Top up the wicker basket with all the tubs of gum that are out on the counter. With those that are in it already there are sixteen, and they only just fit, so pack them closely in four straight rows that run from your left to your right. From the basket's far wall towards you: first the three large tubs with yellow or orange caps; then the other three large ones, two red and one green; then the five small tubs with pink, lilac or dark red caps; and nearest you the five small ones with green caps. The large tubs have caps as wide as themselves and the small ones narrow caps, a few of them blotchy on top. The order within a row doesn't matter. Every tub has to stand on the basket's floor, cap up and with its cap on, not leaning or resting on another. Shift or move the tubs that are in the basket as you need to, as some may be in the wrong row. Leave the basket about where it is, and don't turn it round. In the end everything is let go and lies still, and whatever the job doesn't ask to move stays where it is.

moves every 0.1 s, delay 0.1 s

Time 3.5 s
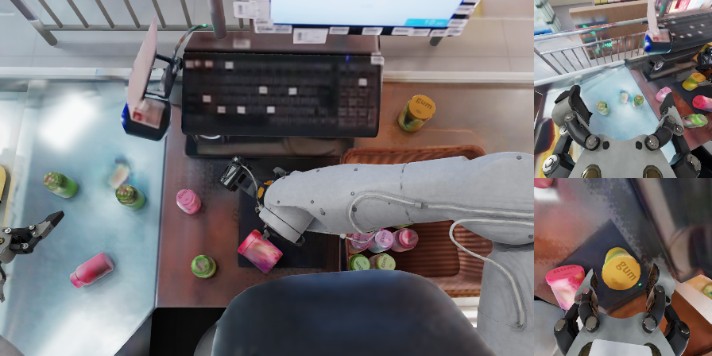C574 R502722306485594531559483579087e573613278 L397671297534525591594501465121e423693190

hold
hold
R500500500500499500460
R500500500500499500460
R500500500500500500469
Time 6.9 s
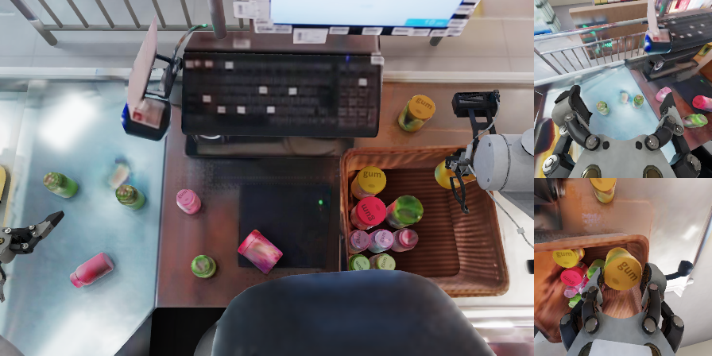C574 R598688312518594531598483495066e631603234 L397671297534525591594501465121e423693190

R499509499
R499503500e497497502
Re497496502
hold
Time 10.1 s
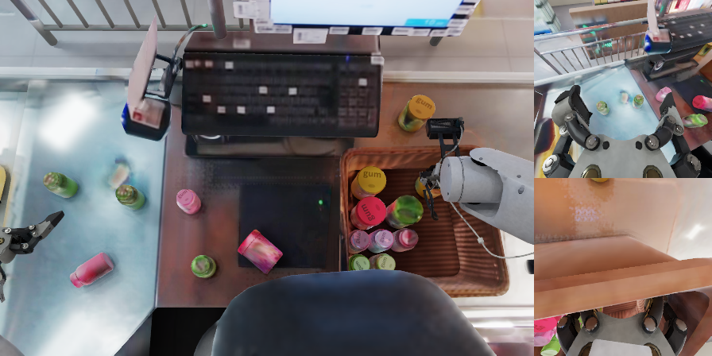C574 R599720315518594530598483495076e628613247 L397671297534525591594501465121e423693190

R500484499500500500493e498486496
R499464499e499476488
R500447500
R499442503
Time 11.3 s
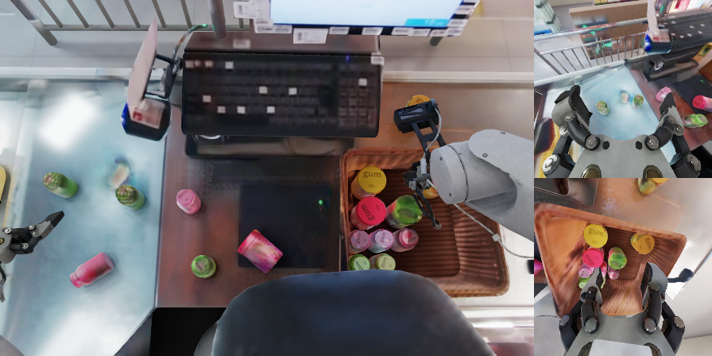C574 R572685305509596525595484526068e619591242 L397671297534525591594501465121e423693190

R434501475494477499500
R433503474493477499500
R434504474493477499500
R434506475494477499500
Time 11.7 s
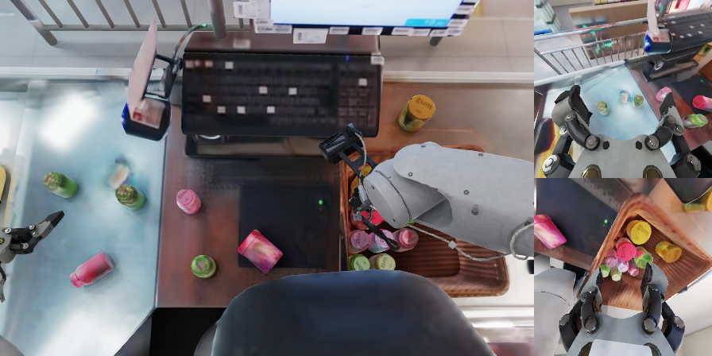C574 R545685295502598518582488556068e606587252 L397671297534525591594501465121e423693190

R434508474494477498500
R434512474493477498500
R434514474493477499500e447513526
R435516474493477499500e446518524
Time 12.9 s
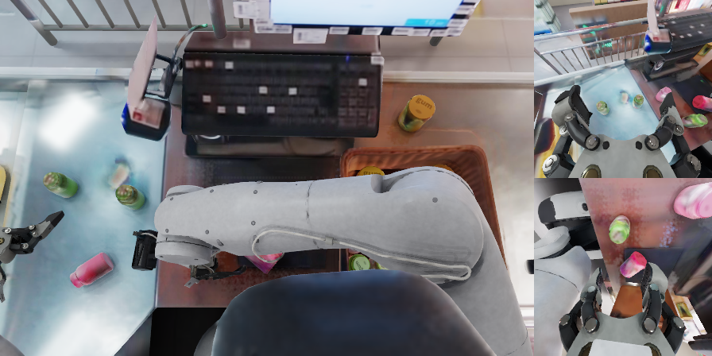C574 R471704269500600491504509600068e543607270 L397671297534525591594501465121e423693190

R487517491498497501500
R496508497
R499503501
R501501502
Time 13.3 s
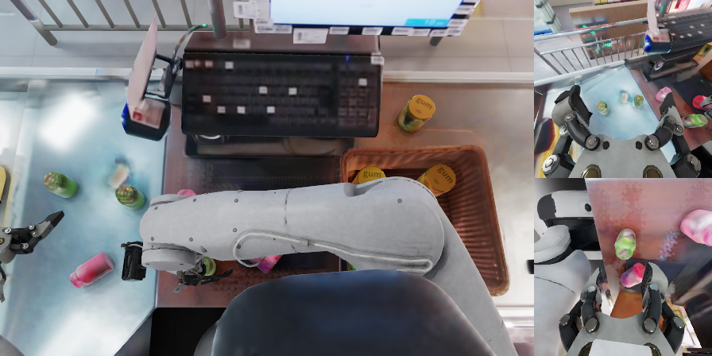C574 R466709266500599489499511599068e538615271 L397671297534525591594501465121e423693190

R501501502
R501501502
R501501502
R501501502
R501501501
R501501501
R501501501
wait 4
R499508500500500499489
R497516499500500499489
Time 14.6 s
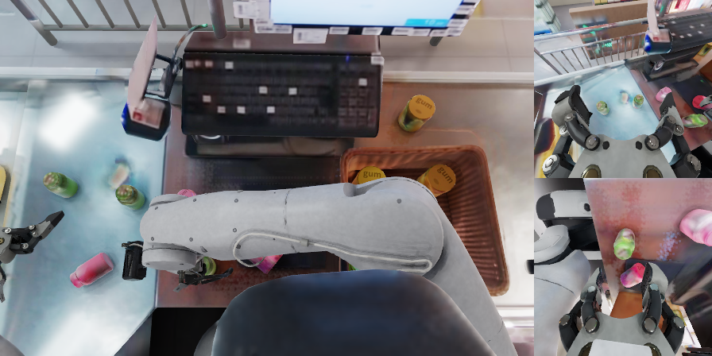C574 R466710267500599490499510599066e537616270 L397671297534525591594501465121e423693190

R495524496500499500493
R494529495
R496524495e494522500
R497517496e497518501
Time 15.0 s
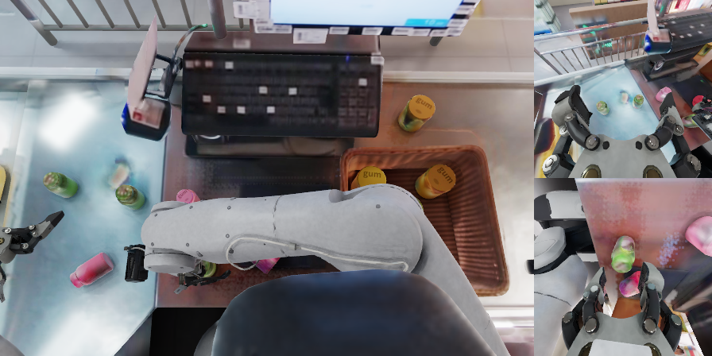C574 R464719266500600491498509600058e534621270 L397671297534525591594501465121e423693190

R497508496
R498502499
hold
hold
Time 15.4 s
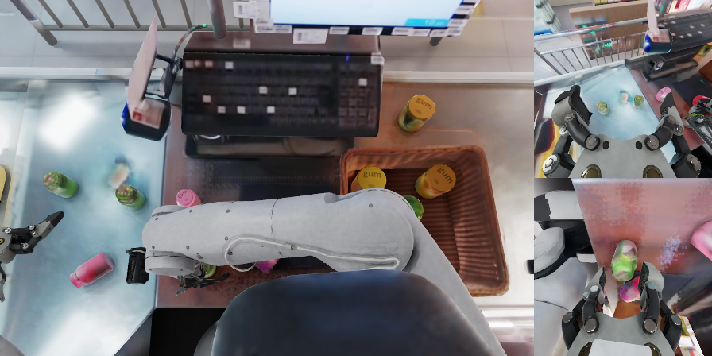C574 R464722266501599490498510599058e534625270 L397671297534525591594501465121e423693190

hold
hold
R500500500500500500460 L500500500500500500466
R500500499500500500460 L500500500500500500466
R500500499500500500470 L500500500500500500477e493494488
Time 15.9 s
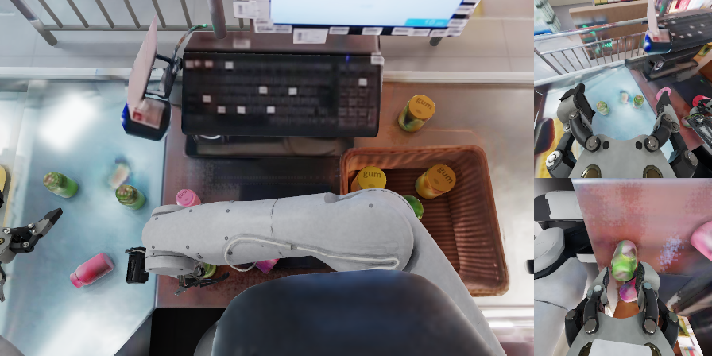C574 R463722266500599490498510599041e534625270 L397671297534525591594501465101e423693190

R500500500499500500479 L500500500500500500495e491492485
R500500500499500500479 L500503499
R500499500500501500479 L500502500
R507493500 L509504499500505502500
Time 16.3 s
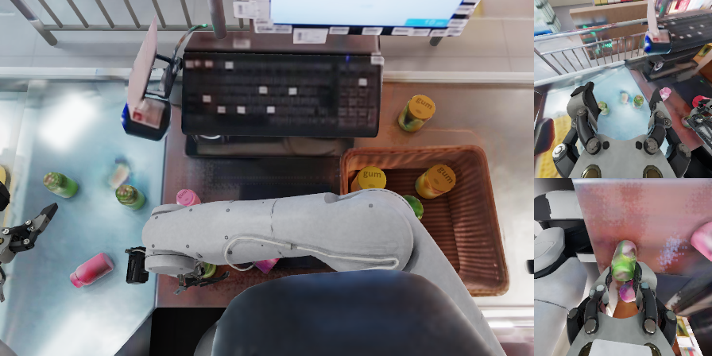C574 R463722266500599489498511599037e534625270 L397671297534524591594501465087e421691186

R514487500 L517508498501509503500
R529471501 L536516495501519506500
R541459502 L551522492502528509500e433424442
R550450504 L565535487499535513500e417401457
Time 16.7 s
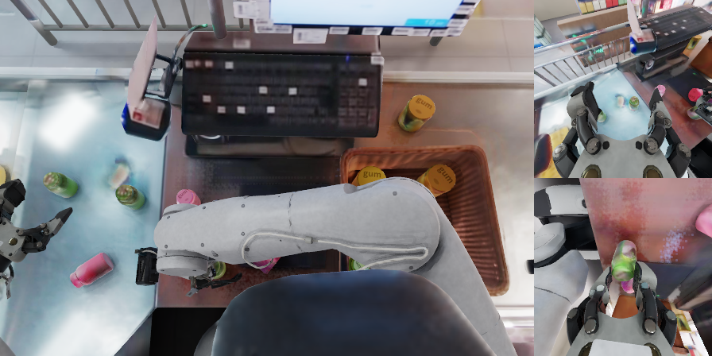C574 R472715265501599489498511599037e542618273 L406672297547522585586508450087e414685181

R553447504 L579542484500542515500e416395491
R554445504 L594547480500550516500e426412522
R555445504 L603551475500555517500e436430550
R555446504 L603551472500556518500e445437573
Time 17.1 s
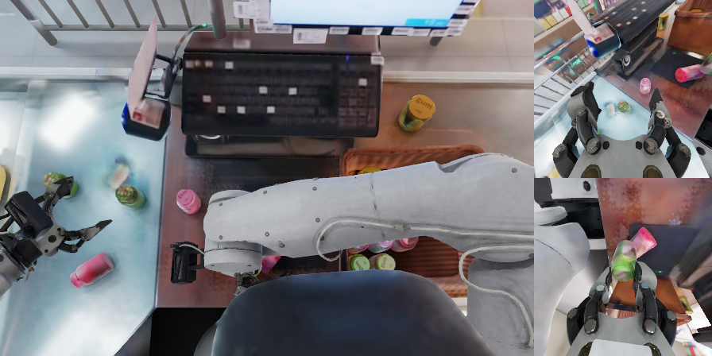C574 R493696265501599489498511599037e565603273 L427681295572530563559523422087e393661178

R556447504e562458471 L592546474501551517500e458442589
R558451503e562460462 L573537481501542515500
R563455506 L567533487503540515500e504517578
R567464505 L577532491505544515500e512513596
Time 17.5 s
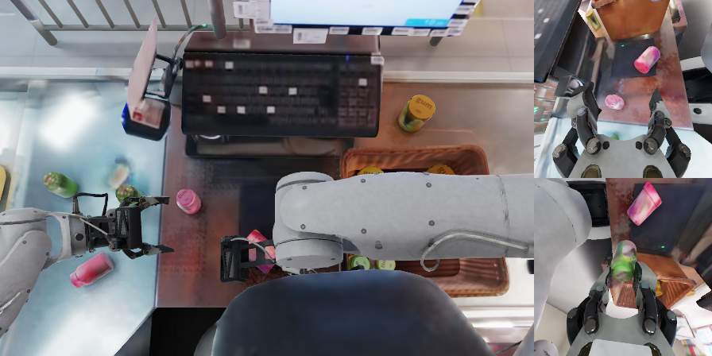C574 R517676265501599489497511599037e589589263 L458696285588544516502530405087e381647203

R568470504e567495452 L586538489506550518500e522501617
R571480502e564502447 L582543488506550519500e531495621
R574486503 L576548487507549521500e540491620
R572501502 L555545490507540519500e537485599
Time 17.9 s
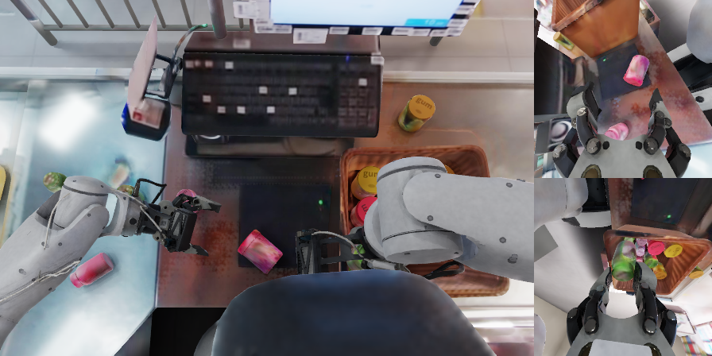C574 R545666265502599489497511599037e615589245 L479705282586550487468532411087e385653224

R569512502 L532538493506528516500e530482572
R556531499e537534458 L510521499504514510500e516482538
R545543499 L500506501501503503500
R526549496
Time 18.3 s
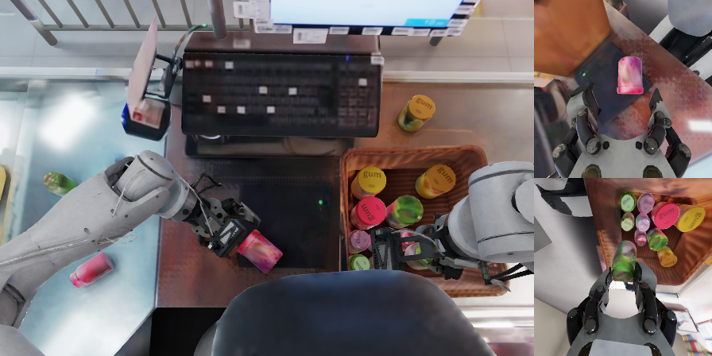C574 R572674267502600491498509600037e633602228 L490716279570563467439530427087e395649247

R512550496e509523496
R504537495e501504501 Le501487507
R503523495 Le501484508
R501509499 L497501501
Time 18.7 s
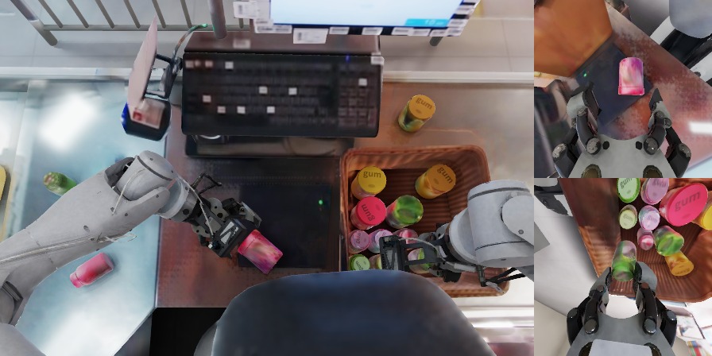C574 R577691266500599490499510599037e637611226 L491716279571563467439530427087e395647248

R499504498e498496502
Re498495501
hold
hold
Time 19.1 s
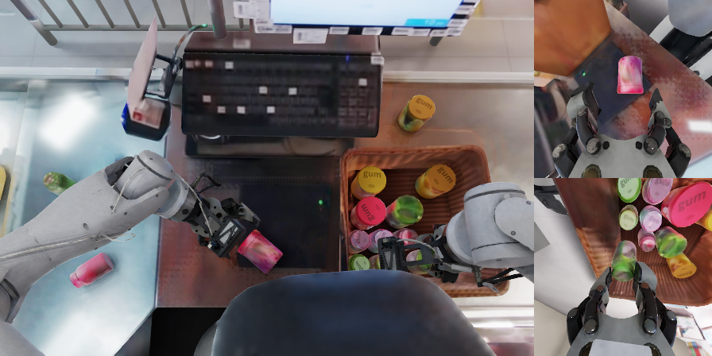C574 R577693266500599489499511599037e637611226 L490716280570563467439530427087e395645249

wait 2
R499507500 L502506499
R498515499 L505513498
R499526497e494494512 L508524495
R500533497e494496515 L509531493e512507511
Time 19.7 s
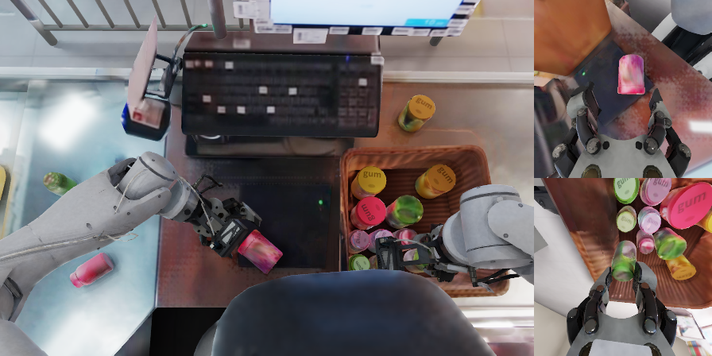C574 R576697266500600491499509600037e636611228 L491719280571563468439531427087e396646249

R502535496 L508533492e513507512
R501536496 L507531493
R501536496 L506523496
R500534497 L504517495
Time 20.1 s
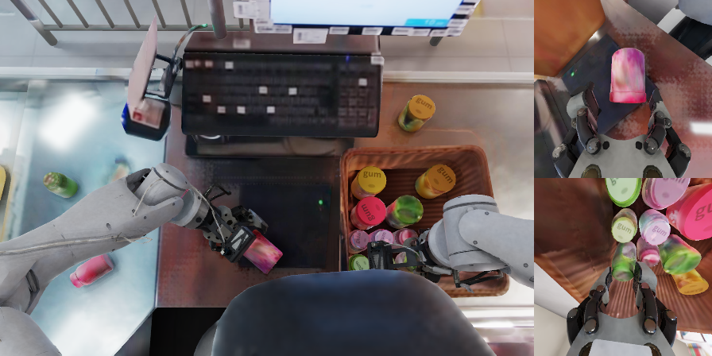C574 R576710266500600491499509600037e635611234 L495731278571563468439530427087e400649253

R500525497 L502508498
R500517498 L501504498
R500508500 L500502499
R500502500 L500501498e502496504
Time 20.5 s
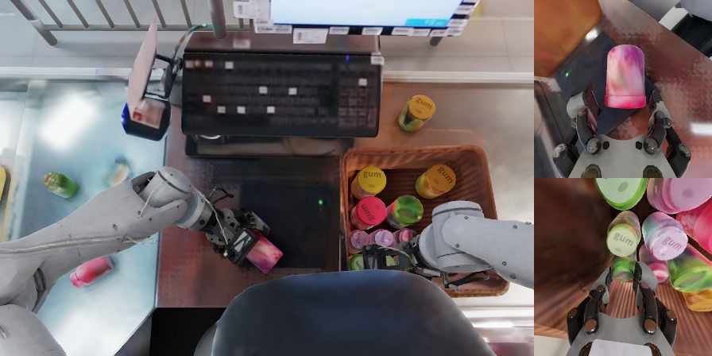C574 R576719265500599490499510599037e633613239 L495733278570563468439530427087e401650253

L500501498e502496504
hold
hold
hold
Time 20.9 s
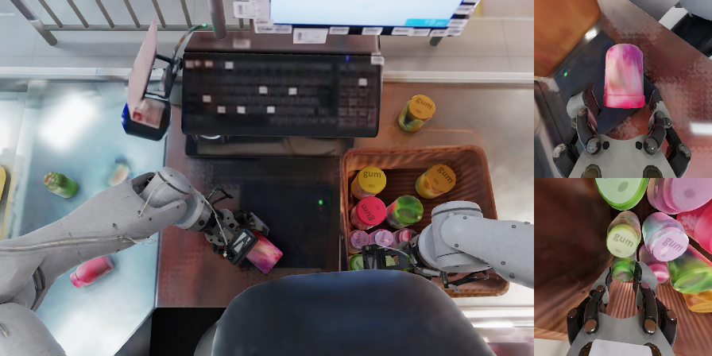C574 R576719265500599489499511599037e633614239 L495734277570563467439530427087e401649254

R500500500500499500514 L501500499500501500460
L501500500500501500460
L500500500500501500472
R500500500500500500492 L500500500500500500476
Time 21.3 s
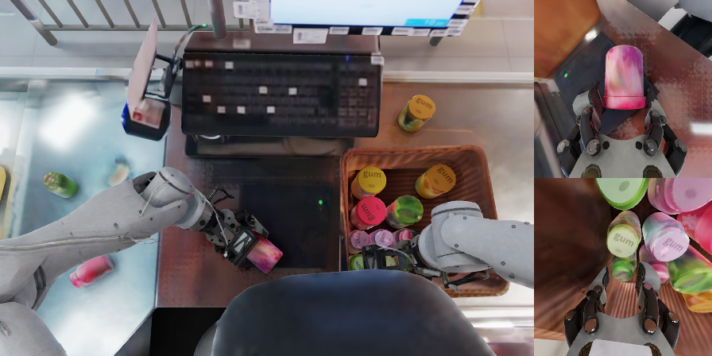C574 R577719265501599489498511599048e633613239 L495734277570563467439530427071e402649254

R500492501500500500491 L500500500500500500476
R500484501500501500494 L500500500500500500476e502495504
R504465509501503501500 L498494499499497504490e497489501
R509451516502505502500 L496487498498494508490
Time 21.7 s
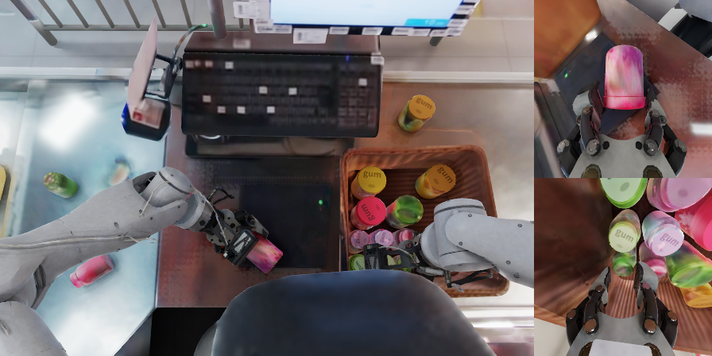C574 R577715265501599488499512599041e634613237 L495734277570564467439529426071e401648254

R516446533505510504500 L493482495495487515490
R521447544506514505500 L491480494493480522490
R527455553508517506500 L490480491493478525490
R529461557508518507500 L488482490492476528490e499468508
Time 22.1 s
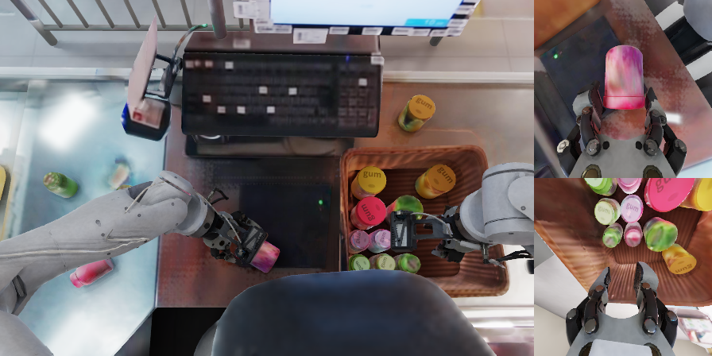C574 R584695278494600493512507599041e637611226 L492729276559577476451510413071e398643252

R531471559509519509500e500495495 L485484487490474532490e507466515
R532477562510519510500e499495500 L483486484489474534490e514471520
R533485563511518510500 L484486483488475533490e520478523
R532490564511518511500 L487487485490478529490
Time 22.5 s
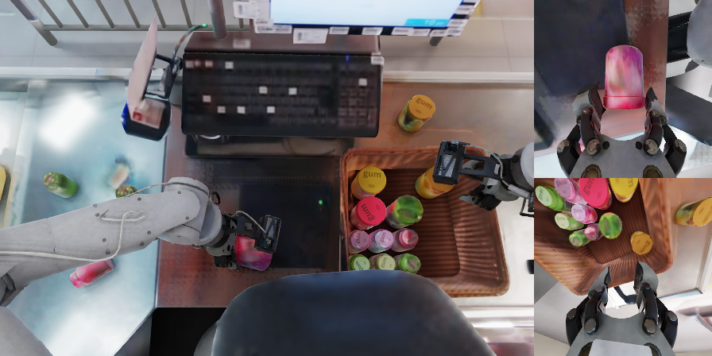C574 R596684302481598510537498593041e637611224 L486725273530594482488485402071e400633257

R527500564510519511500 L490490490492479526490
R524508564509520510500 L490491491492479526490
R511523558505519507500 L490493492492478526490
R502535554501519505500 L491494492492478526490
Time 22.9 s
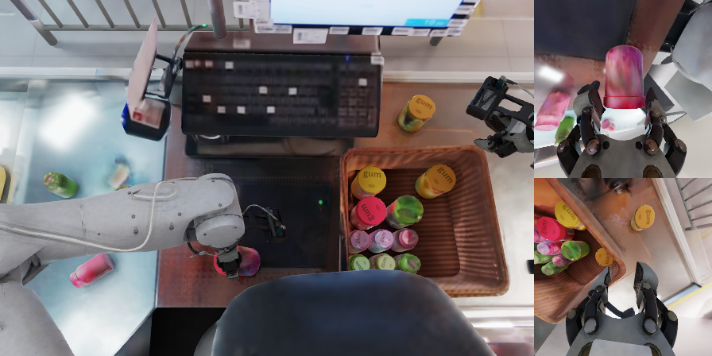C574 R606684328472591531562492578041e635611233 L480721268498597475529476407071e412629266

R487548544497516503500 L490496492492478527490e538490520
R480555538495515501500 L490497492492478527490e539489518
R478552528494512500500 L488502494492478527490
R481544523495509500500 L489506493492478527490
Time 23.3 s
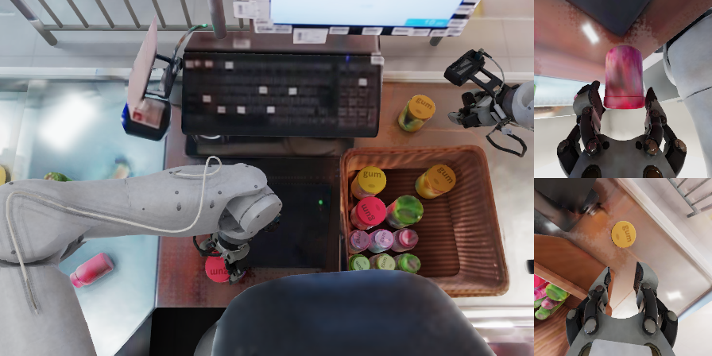C574 R602701346476590536580497561041e625612251 L475719265472587459566486426071e426626273

R487530516497506500500 L492515494494484519490
R491519510498503500500 L494520497497490513490
R495508505 L497518497498495506490e519503504
R498503502 L499513497e517497503
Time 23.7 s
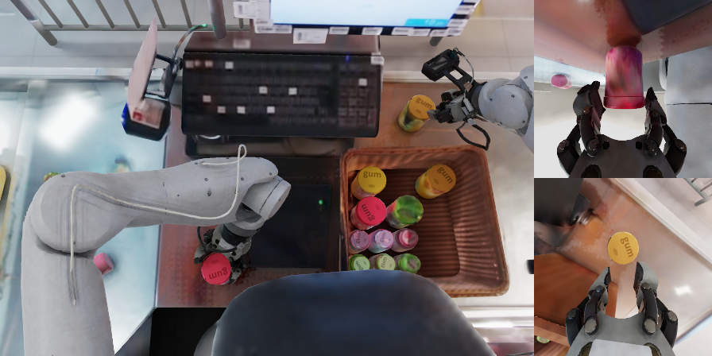C574 R598711352478592534584500554041e618617261 L472725262462576446582500442071e437628276

Re503504499 L498505501
L499501502
hold
hold
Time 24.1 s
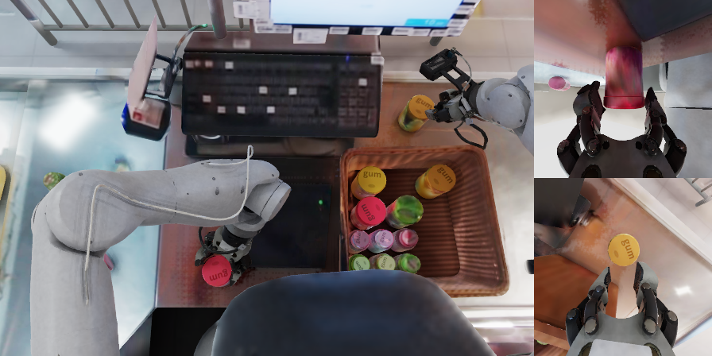C574 R597712352478591534584500554041e618618261 L472727262462575446582500442071e440628277

hold
hold
R499504502500500500540
R497508505500500500540
R494514507500500500533
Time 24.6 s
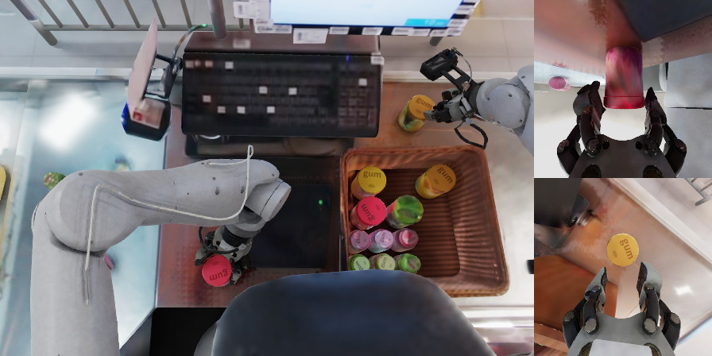C574 R598713353479592534584500554063e617619262 L472727262462575446582500442071e441628277

R492516509500500500513
R492517509
R492516510
R493514508
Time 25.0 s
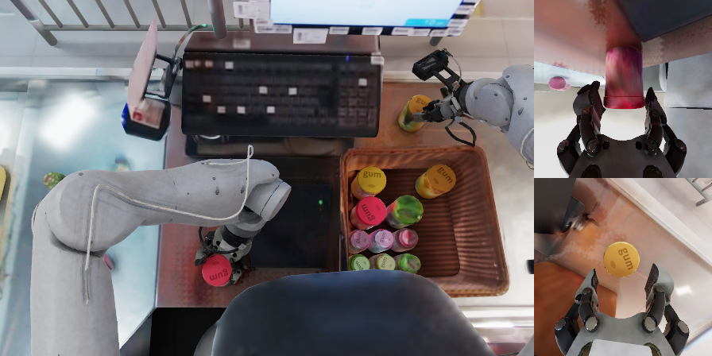C574 R596719357479592534584499554085e613623266 L472727262462575446582500442071e441628277

R494511506
R495505503
R496501501
R497500501
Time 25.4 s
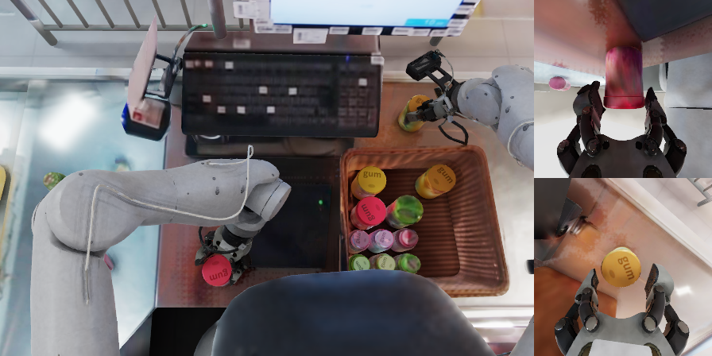C574 R594722358479592534584499554085e611626268 L472727262462575446582500442071e441628277

R498500500
R498499500
R498499500
hold
hold
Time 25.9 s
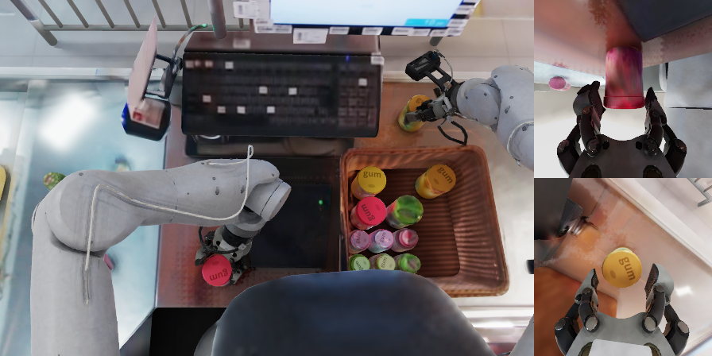C574 R594722358479592534584499554085e611626268 L472727262462575446582500442071e441628277

hold
R499500501500500501460 L500501500500500500520
R500500501500500501460 L500500500500500500520
R500500500500500500472 L499500499500500500516
R499500500500500500481 Le513487501
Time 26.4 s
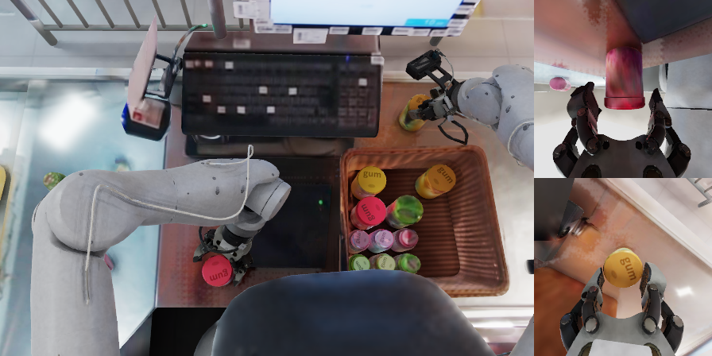C574 R594722359478591534584500554065e611626268 L472727263462575446582500442088e441627277

R499500500500500500481 L501492501e516479501
R500500500500500500481 L501483506
R501492498 L505470510
R503485497e502485497 L508461510
